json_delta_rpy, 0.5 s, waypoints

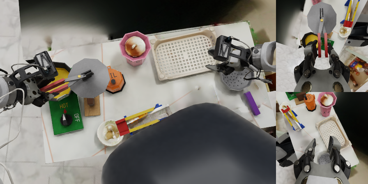R 327 -321 210, 48 57 -67, 77 -64 0, 43. L 449 178 269, 4 -50 -87, -100 -7 0, 32. Camera 181 19 1011, 19 -9 -98, -44 -90 0

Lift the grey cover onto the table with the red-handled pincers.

{"right": {"position": {"x": 0.6, "y": -0.1, "z": 0.6}, "rotation": {"roll": 0.0, "pitch": 0.0, "yaw": 0.1}}, "left": {"position": {"x": -44.5, "y": -67.3, "z": 0.0}, "rotation": {"roll": 0.2, "pitch": -0.6, "yaw": -2.9}, "grip": 0.00}}
